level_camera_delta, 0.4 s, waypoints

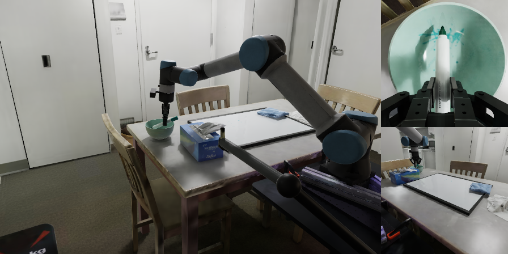R -129 504 1359, -8 100 -1, -5 0 100, 17. Camera 596, 0 37 93, 100 0 0

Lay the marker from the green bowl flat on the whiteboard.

R501461500498500547483
